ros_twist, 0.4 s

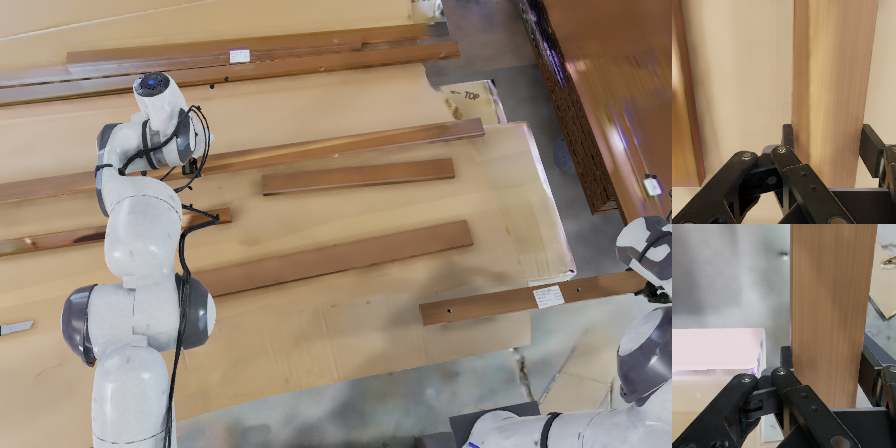R 278 -686 113, 0 0 -100, -100 2 0, 49. L 766 257 59, 0 0 -100, 100 -2 0, 50. Camera 97 19 1260, 35 -6 -93, -18 -98 0

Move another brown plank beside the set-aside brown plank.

right_twist: {linear: {x: 0.000, y: 0.000, z: 0.000}, angular: {x: 0.00, y: 0.00, z: 0.00}}
right_gripper: {position: 0.009}
left_twist: {linear: {x: 0.009, y: 0.002, z: -0.054}, angular: {x: 0.00, y: 0.00, z: 0.00}}
left_gripper: {position: 0.009}
